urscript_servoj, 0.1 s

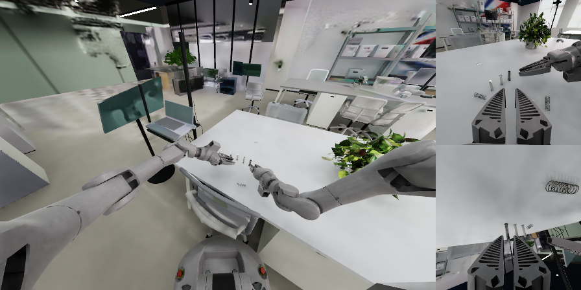R joints 28 -54 -147 -113 -94 -50 49, 585 -220 66, 89 7 -45, 0 99 15, 26. L joints 7 27 56 -62 -28 8 -50, 611 -82 88, 19 -84 -50, -97 -23 0, 28. Base. Camera 53 25 667, 78 -2 -62, -2 -100 0
servoj([0.4856, -0.9489, -2.5574, -1.9672, -1.6338, -0.8721, 0.8556]) # right
rq_move(200) # right
servoj([0.1174, 0.4749, 0.9761, -1.0787, -0.4819, 0.1312, -0.8684]) # left
rq_move(195) # left
set_base([0.000, 0.000, 0.0000])

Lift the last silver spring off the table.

servoj([0.5558, -1.0660, -2.4971, -2.1512, -1.3255, -0.8249, 0.7113]) # right
rq_move(198) # right
rq_move(191) # left
set_base([0.000, 0.000, -0.0003])
